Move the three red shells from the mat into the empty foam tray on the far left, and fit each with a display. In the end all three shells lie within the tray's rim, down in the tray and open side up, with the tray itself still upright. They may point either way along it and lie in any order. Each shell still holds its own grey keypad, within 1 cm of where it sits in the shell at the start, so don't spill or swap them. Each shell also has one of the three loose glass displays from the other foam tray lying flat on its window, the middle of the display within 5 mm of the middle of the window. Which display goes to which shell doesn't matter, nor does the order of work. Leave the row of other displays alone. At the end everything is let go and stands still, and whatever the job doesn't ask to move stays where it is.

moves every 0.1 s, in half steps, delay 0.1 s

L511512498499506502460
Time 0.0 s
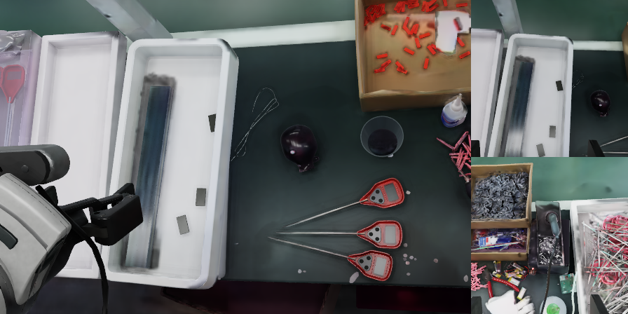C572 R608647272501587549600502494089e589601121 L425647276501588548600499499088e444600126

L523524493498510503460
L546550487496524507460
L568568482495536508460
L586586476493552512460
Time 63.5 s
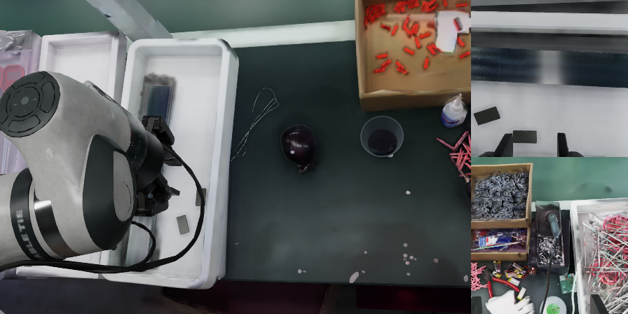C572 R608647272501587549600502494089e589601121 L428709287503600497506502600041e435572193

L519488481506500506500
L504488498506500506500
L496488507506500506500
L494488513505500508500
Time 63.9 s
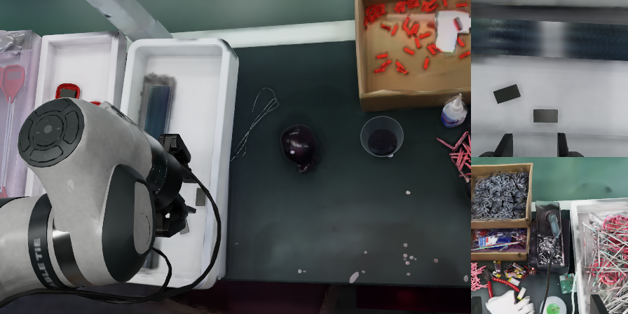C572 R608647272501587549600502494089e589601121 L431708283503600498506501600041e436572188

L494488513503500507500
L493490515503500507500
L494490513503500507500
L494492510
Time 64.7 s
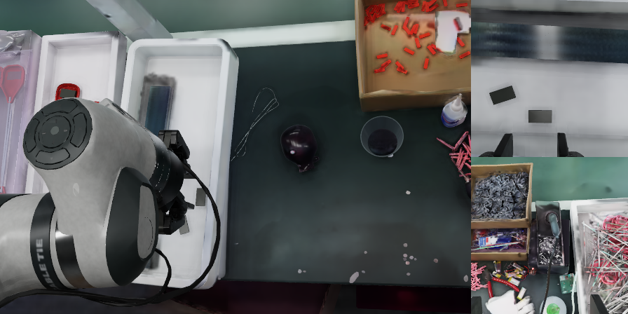C572 R608647272501587549600502494089e589601121 L431707284500600501506499600041e436572187

L498502499
hold
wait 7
L500518500
L500530500
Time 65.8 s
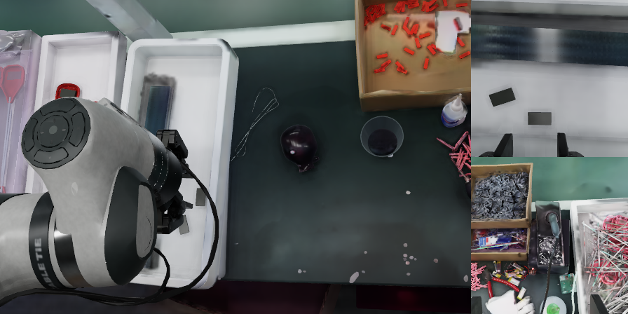C572 R608647272501587549600502494089e589601121 L430707284500600500506500600041e436572188

L499550502
L500566504
L500570507
L501568506
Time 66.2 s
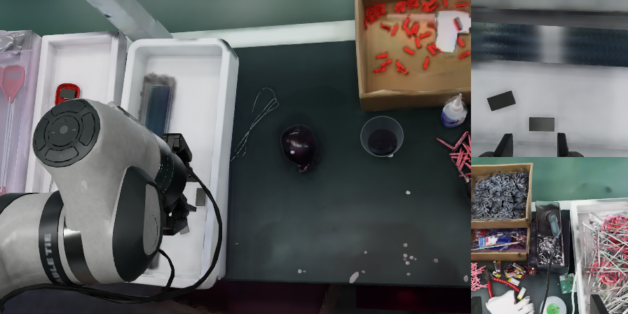C572 R608647272501587549600502494089e589601121 L430714284499600498506502600041e436572193

L501554506
L501542506
L501528506
L501520506
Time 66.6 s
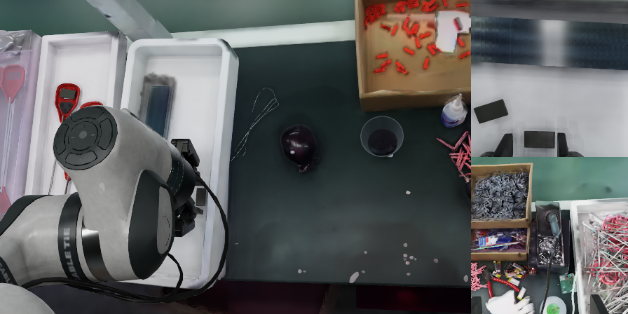C572 R608647272501587549600502494089e589601121 L430721284499600497506503600041e436573200

L501514506506502499500
L501510506506502499500
L501506506506502499500
L501504506506502499500
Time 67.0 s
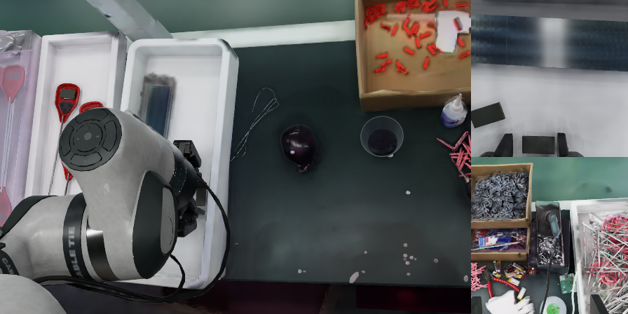C572 R608647272501587549600502494089e589601121 L430723284499600497506503600041e436573202

L501502506506502499500
L501502506506502499500
L503502502
hold
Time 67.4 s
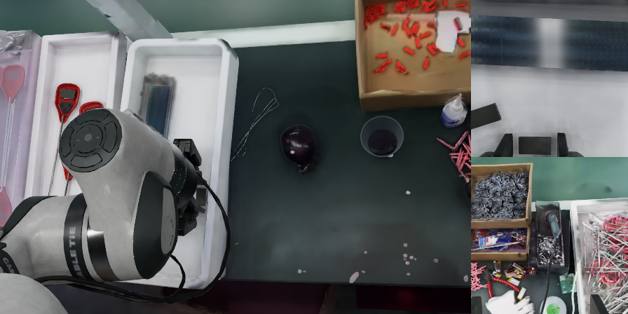C572 R608647272501587549600502494089e589601121 L430723285499600499507501600041e436574203

L502502497501500498462
L501500498501500498462
L502500497499498497466
L502502494498498499475
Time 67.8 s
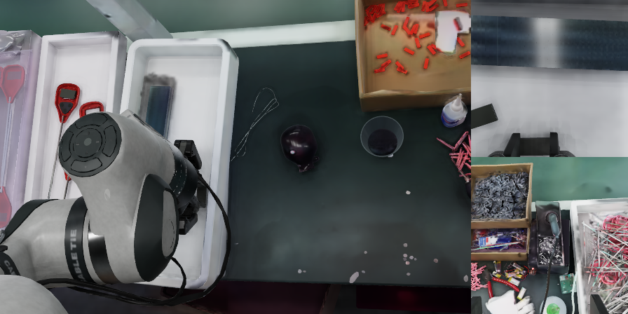C572 R608647272501587549600502494089e589601121 L430723285500600500507500600027e436574203

L502502494498498499477
L502502494498500499477
L502502494498500499477
L500502496
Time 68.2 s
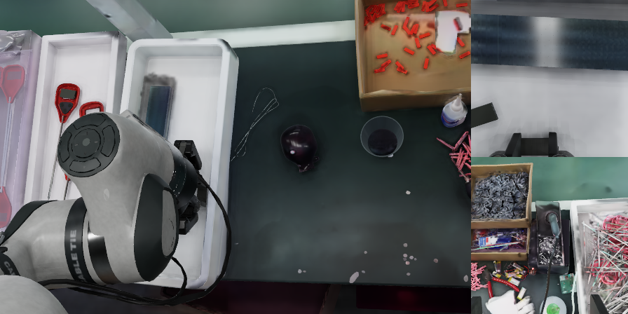C572 R608647272501587549600502494089e589601121 L430723285500600500506500600027e436574203

L500502496
L500502496
L500502496
L500502496
L500502496
L500502496
L500502496
L500502496
L500502496
L500488496
L500474496
L500442496
L500410500
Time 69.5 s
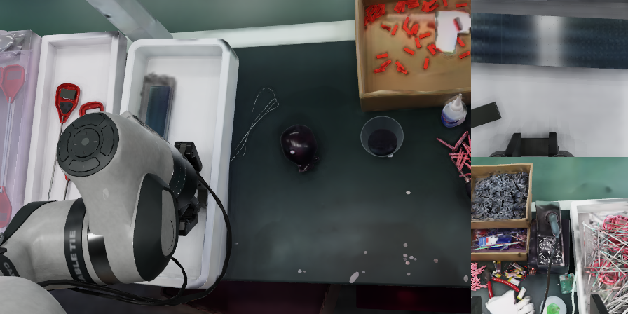C572 R608647272501587549600502494089e589601121 L431722283501600498507502600027e436573200

L479376525504520500490
L457354549507540500490
L426380572509558501490
L405416587508566503490
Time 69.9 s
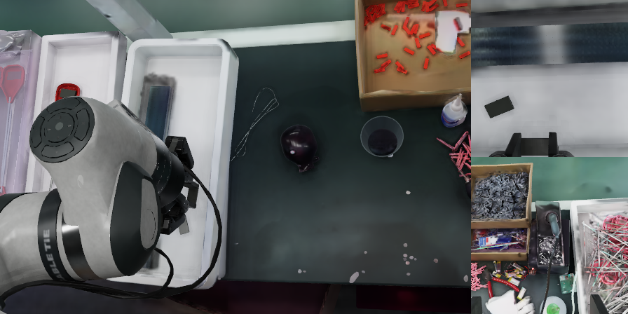C572 R608647272501587549600502494089e589601121 L428708286502600498522501598027e435572193

L394452589505572503490
L391478590501574506490
L392490592500576507490
L394494596500578507490
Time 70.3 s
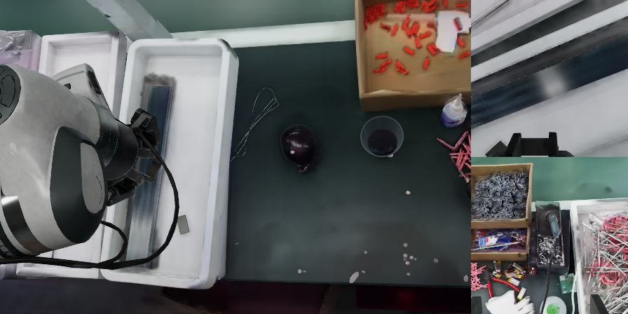C572 R608647272501587549600502494089e589601121 L415703295503600501555498583027e433573196

L396492597498578506490
L397490598498576506490
L396488600500576504490
L395488602501576503490
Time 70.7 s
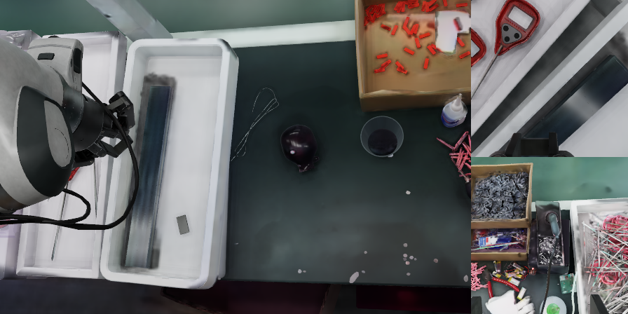C572 R608647272501587549600502494089e589601121 L401704305501600500583499555027e431575208

L391504604501574503490
L388518606501572503490
L408546589499560502490
L431568572499550502490
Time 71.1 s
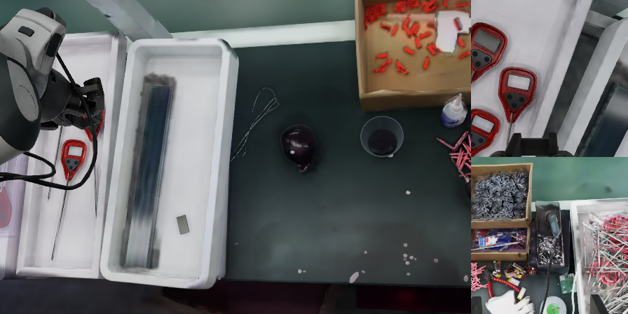C572 R608647272501587549600502494089e589601121 L388706316501600501598499522027e428579220

L458568551499532502490
L475556543501518503490
L483528541505508503490
L485504538505504503490
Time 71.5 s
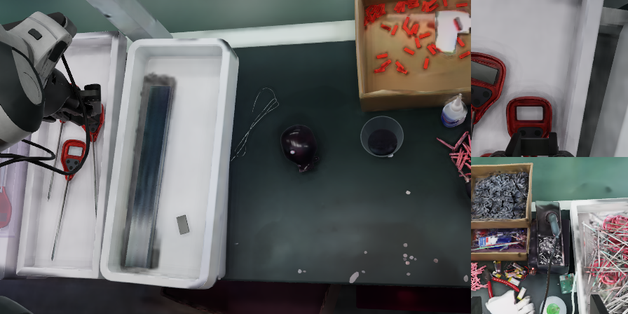C572 R608647272501587549600502494089e589601121 L384718318501600497600499509027e426584229

L484490537508502503490
L486484534508500503490
L487486532508500503490
L486486529506500502490
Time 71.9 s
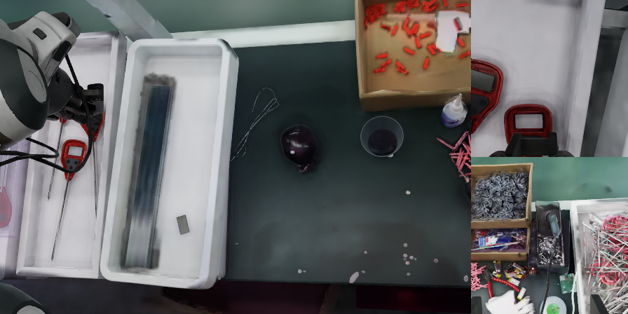C572 R608647272501587549600502494089e589601121 L384718319501600497600499508027e426585231

L488490526
L491494518
L495500508
L498504503
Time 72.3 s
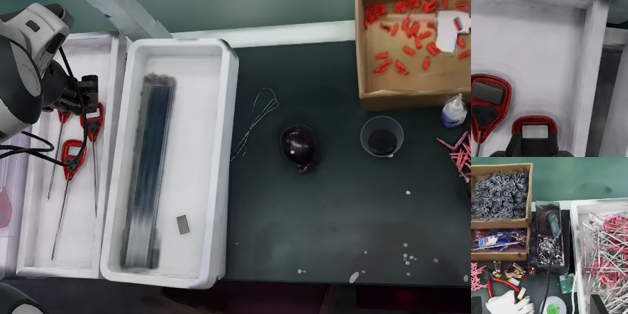C572 R608647272501587549600502494089e589601121 L382716322501600500600499508027e425586231

hold
hold
hold
hold
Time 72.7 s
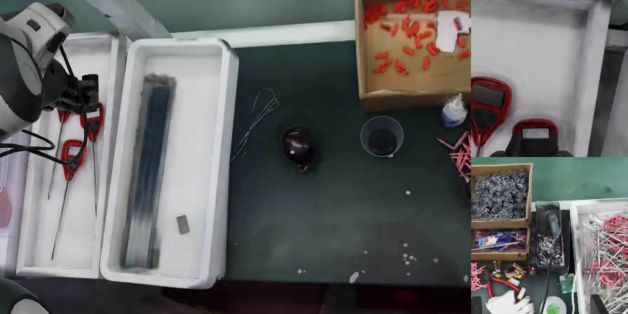C572 R608647272501587549600502494089e589601121 L382717322501600499600499508027e425586232

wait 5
L501506498
L498514499
L499520497
L499524497
L501522498
L502518497
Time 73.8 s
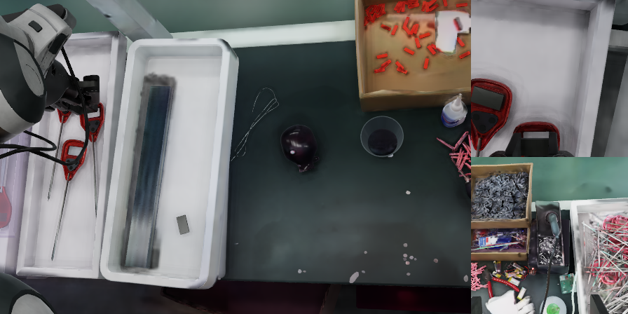C572 R608647272501587549600502494089e589601121 L382718323500600500600500508027e425587232

L502512497
L504508498
L504506498
L504504498
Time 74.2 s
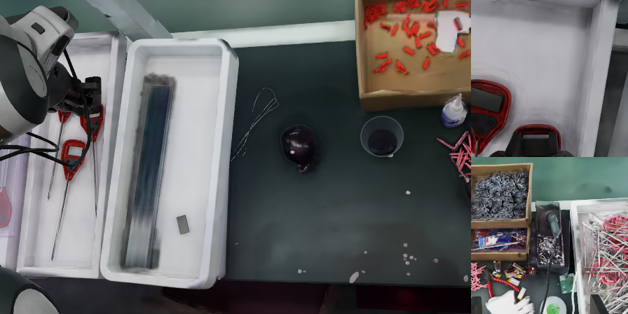C572 R608647272501587549600502494089e589601121 L382720323500600500600500508027e425587233

L504504498
L502504497
L501502498
L499502497
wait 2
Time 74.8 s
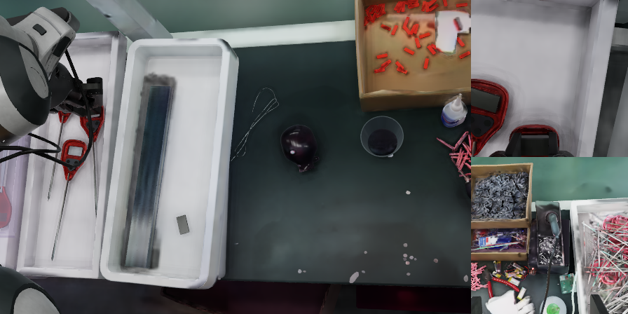C572 R608647272501587549600502494089e589601121 L382720322500600500600500508027e425587233

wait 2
L502498501502498501514
L500498500500498500507
L501498498500498500507
hold
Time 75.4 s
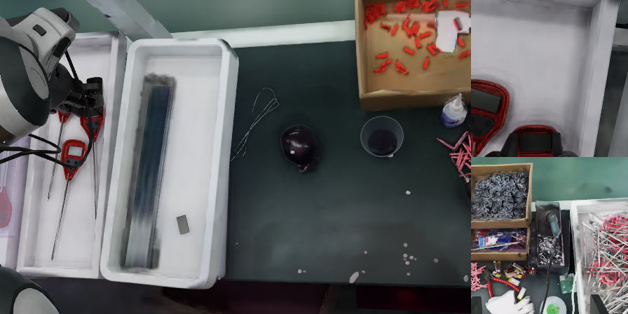C572 R608647272501587549600502494089e589601121 L382720322500600500600500508033e424587233

L501482498
L501468498
L502430497499484502500
L504398493499470502500
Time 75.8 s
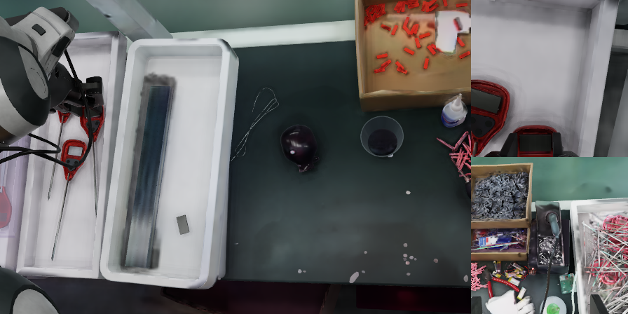C572 R608647272501587549600502494089e589601121 L382719323500600501600500510033e425586231

L522386469497450501507
L537386445496436500507
L554420423494426501505
L565456404493422500500
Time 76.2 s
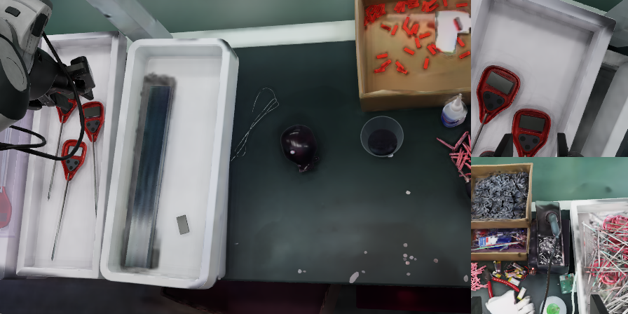C572 R608647272501587549600502494089e589601121 L385704321501600503593498537041e427581223

L569484395492420502500
L567498394492420502500
L562500402495420504500
L557498410500420504500
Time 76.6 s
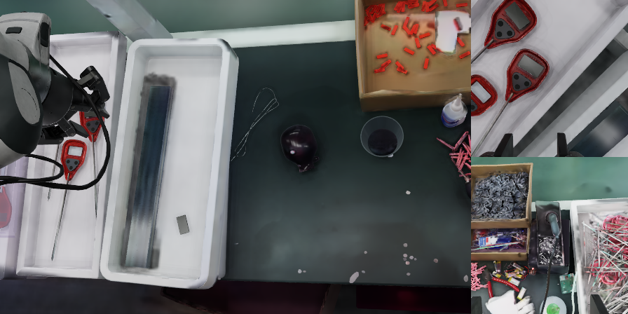C572 R608647272501587549600502494089e589601121 L396704308502600499571499571041e430576212

L556498415501420506500
L558496416501418506500
L561496415501418506500
L562496416501420506500
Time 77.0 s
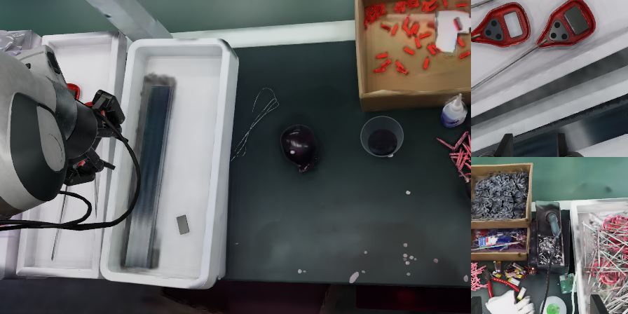C572 R608647272501587549600502494089e589601121 L404706297502600498536501593041e431574203

L566496414501420506500
L568496411503420507500
L568496408504426505500
L566496407506432506500
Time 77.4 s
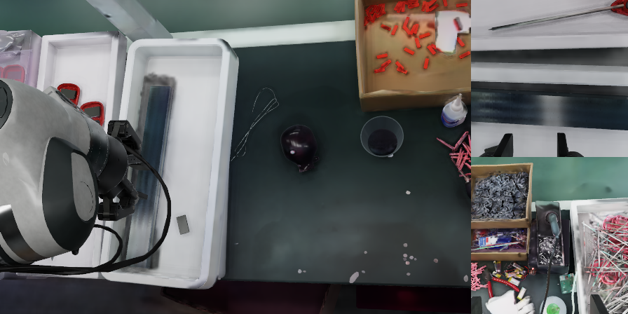C572 R608647272501587549600502494089e589601121 L416708285502600497497503600041e433573191

L550494421506450506500
L536492435506466506500
L517490461506480506500
L505488482504488505500
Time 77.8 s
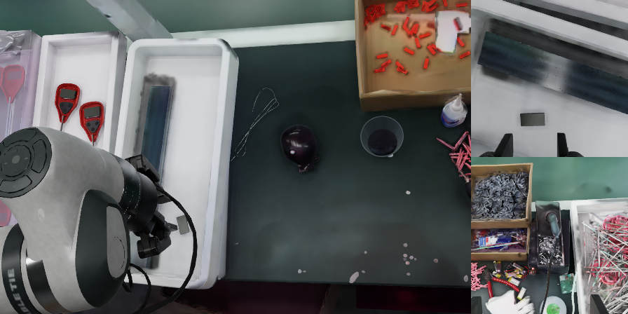C572 R608647272501587549600502494089e589601121 L423709275502600498478502597041e435572182

L496488495504494505500
L494490501504496505500
L493490503
L493492503
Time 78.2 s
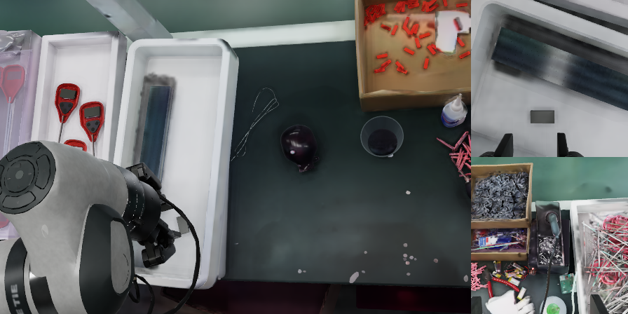C572 R608647272501587549600502494089e589601121 L424708274502600499474501597041e436573178

L494492501
L494494501
L496496500
hold
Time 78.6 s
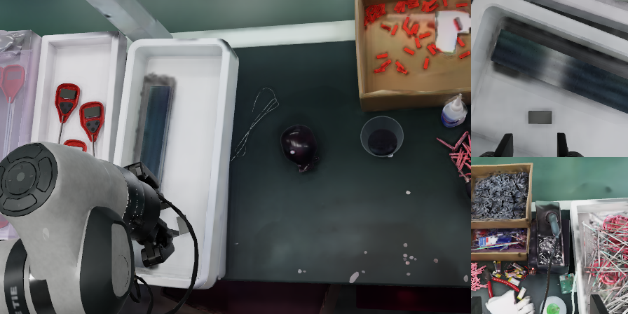C572 R608647272501587549600502494089e589601121 L423707274500600500474500596041e436573177

hold
hold
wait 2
L500516500
L499530502
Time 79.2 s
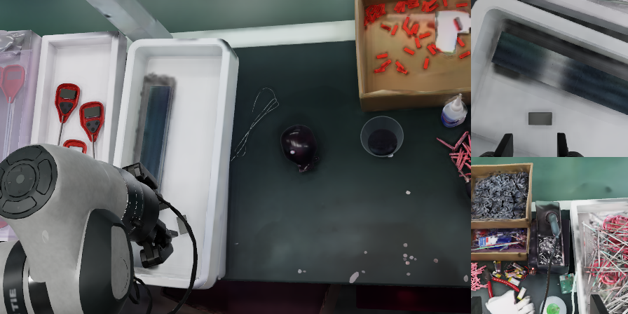C572 R608647272501587549600502494089e589601121 L423707274500600501474499596041e436573177

L499552502
L499570502
L499574502
L498572503
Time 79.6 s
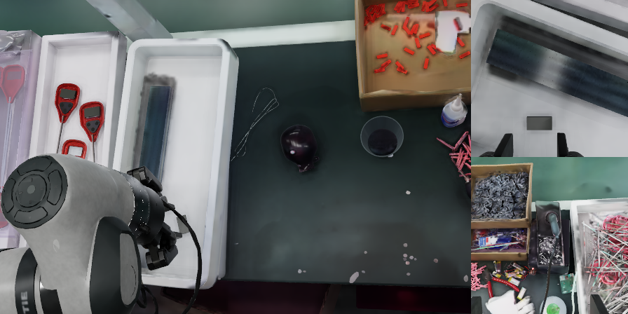C572 R608647272501587549600502494089e589601121 L423713273499600502474498596041e436573181

L500560504
L498548506
L498536506
L498528506
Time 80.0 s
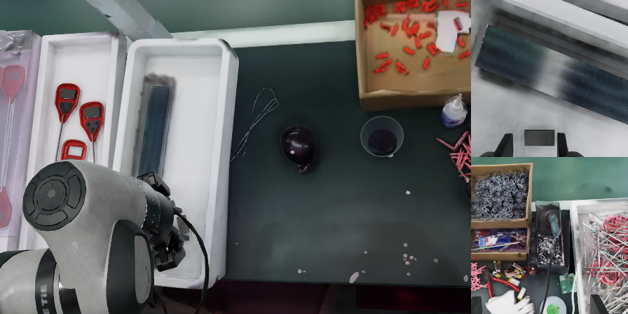C572 R608647272501587549600502494089e589601121 L423720273499600501474499596041e435572189

L500520507
L500516507
L501512506
L501510506
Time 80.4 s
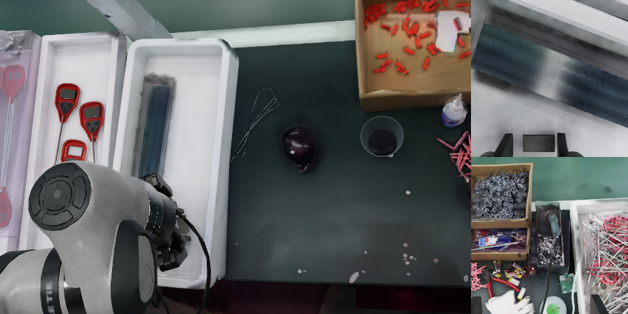C572 R608647272501587549600502494089e589601121 L423722273499600501474499596041e435572191

L501510506
L501510506
L501508506
L500506507
L500502507498500499463
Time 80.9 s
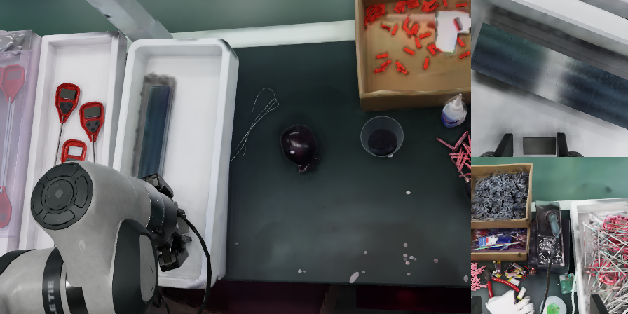C572 R608647272501587549600502494089e589601121 L423723273499600500474499596041e435572193

L501500506499500497463
L502500501499502497466
L504502498498502499475
L502502497498502499477
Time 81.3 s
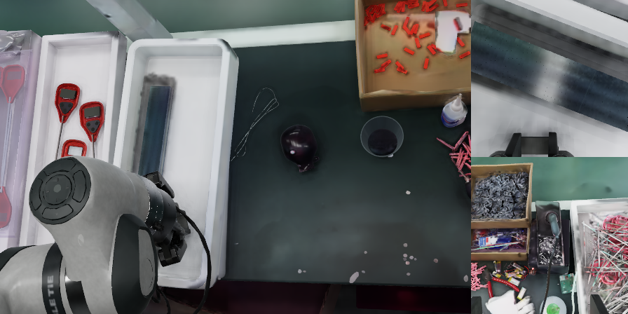C572 R608647272501587549600502494089e589601121 L423723274500600501474499596027e435572194

L502502497498500499477
L502502497498500499477
L502502497
L502502497
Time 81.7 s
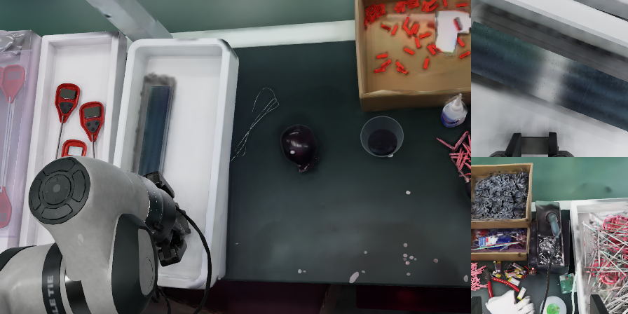C572 R608647272501587549600502494089e589601121 L423723274500600501474499597027e435572194

L502502497
L502502497
L502502497
L502502497
L502502497
L502502497
L502502497
L502502497
L502486497
L502472497
L502436497500502500490
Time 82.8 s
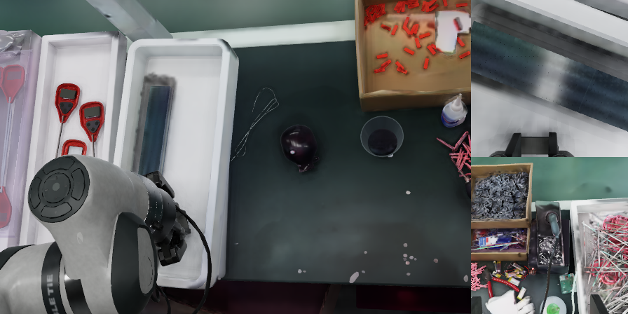C572 R608647272501587549600502494089e589601121 L423723274500600499474501597027e435572192

L500402500502504501490
L480374516504528500490
L460362529509550501490
L437388540509566501490
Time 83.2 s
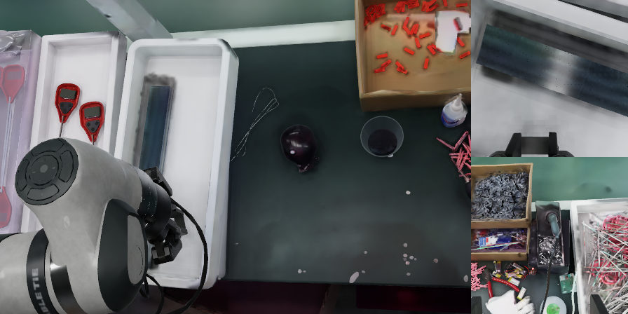C572 R608647272501587549600502494089e589601121 L423712275502600496485504599027e435572187

L419422546508574503490
L412456546507578504490
L411476548504580505490
L414486550503580507490
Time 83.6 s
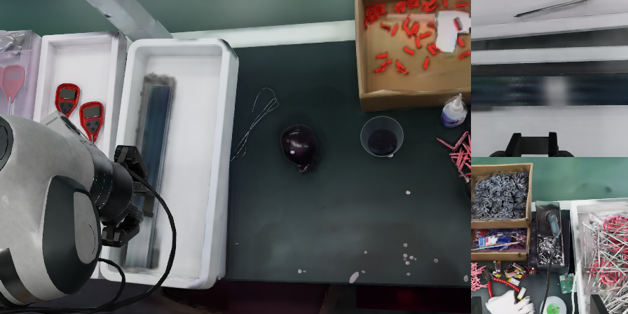C572 R608647272501587549600502494089e589601121 L414704281503600500522500598027e433572184

L415490552501580506490
L415490552502582508490
L415488552502582508490
L415488552503582507490
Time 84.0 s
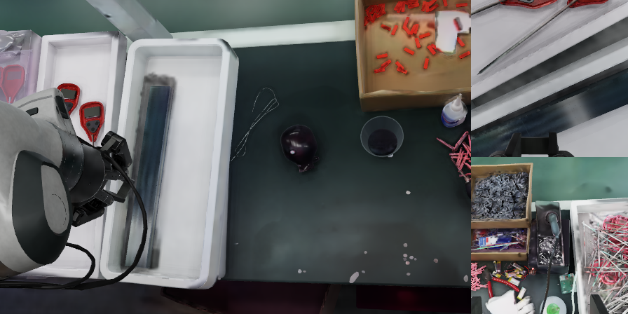C572 R608647272501587549600502494089e589601121 L404704287503600500559499581027e431573192

L416486551501580506490
L416486551501580506490
L417484552502580504490
L418486555502580501490
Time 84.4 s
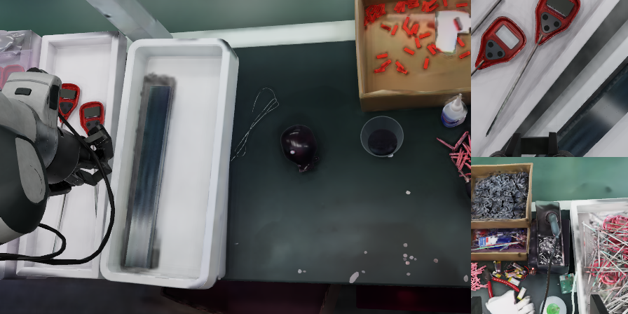C572 R608647272501587549600502494089e589601121 L395704293501600499584500554027e429573199

L417486556502578501490
L411496558502578501490
L408508560501578503490
L420536548501572503490
